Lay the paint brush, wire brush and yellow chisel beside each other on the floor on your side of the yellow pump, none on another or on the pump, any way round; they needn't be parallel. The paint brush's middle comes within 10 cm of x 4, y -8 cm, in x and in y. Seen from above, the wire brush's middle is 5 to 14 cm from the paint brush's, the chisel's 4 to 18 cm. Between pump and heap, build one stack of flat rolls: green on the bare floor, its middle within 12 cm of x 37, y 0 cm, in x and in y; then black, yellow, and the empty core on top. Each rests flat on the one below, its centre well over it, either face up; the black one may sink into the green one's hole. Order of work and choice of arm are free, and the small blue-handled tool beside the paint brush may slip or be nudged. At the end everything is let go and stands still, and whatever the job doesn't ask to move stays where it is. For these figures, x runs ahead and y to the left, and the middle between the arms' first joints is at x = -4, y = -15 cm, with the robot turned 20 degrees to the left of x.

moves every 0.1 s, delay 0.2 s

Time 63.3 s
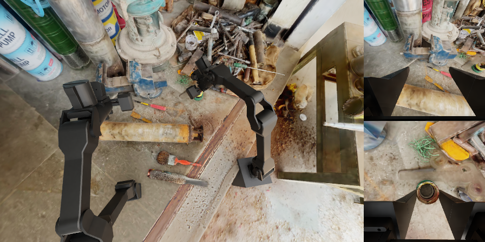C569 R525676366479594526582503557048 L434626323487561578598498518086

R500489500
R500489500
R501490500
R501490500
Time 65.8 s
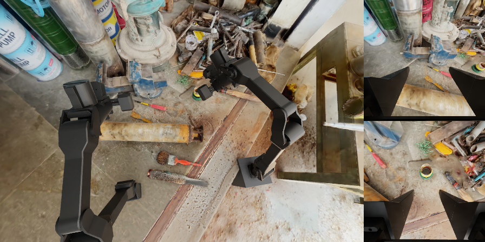C569 R536651350479594526583503556054 L434626323487562577598497519086

L505530516482488482500
L507537517479485480500
L508541516477482480500
L509545515474480480500
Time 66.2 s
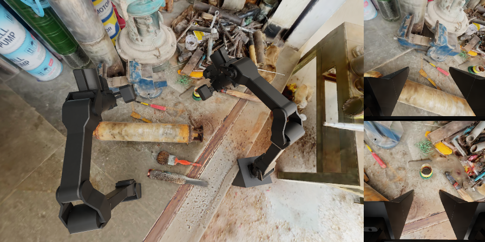C569 R536651350479594526583503556054 L436636328493579561592482534086

L510547512473478482500
L510547508473477484500
L510545504473477487500
L510542500474478490500
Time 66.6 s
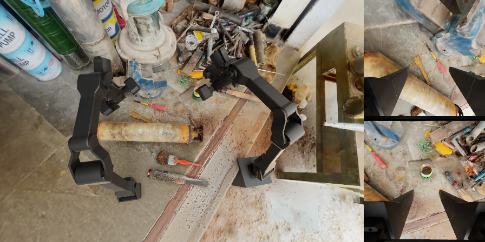C569 R536651350479594526582503556054 L440656334504597524568480570086

L509536498476480493500
L508530498480483495500
L506522497485487497500
L504513498491492499500
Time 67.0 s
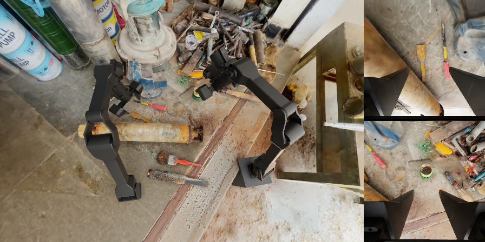C569 R536651350479594526582503556054 L444671334513599493544501590086

L501505499496497500500
hold
hold
hold
